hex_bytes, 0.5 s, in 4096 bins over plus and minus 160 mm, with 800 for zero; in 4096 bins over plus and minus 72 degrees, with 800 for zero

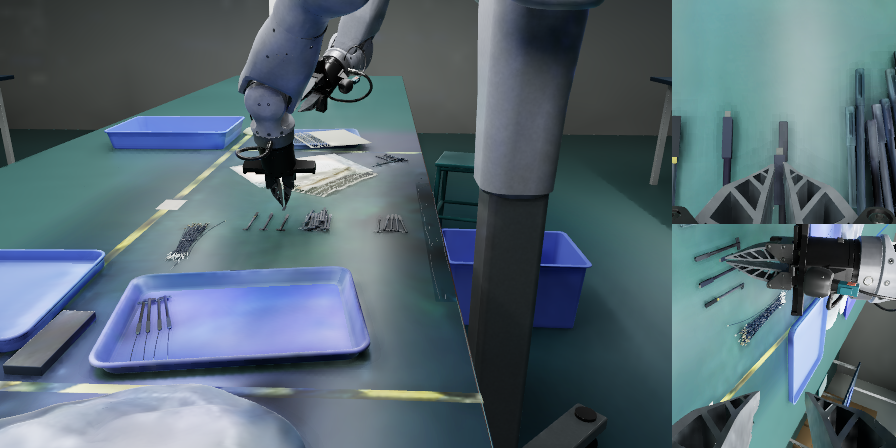R -80 185 1308, -47 41 -78, -3 -89 -45, 22. L -109 359 1119, 3 94 34, 100 0 -8, 4. Camera 398, 0 34 94, 100 1 0

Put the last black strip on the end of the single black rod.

800800800800800800BAF82E7FE8527FF8007FFFFF
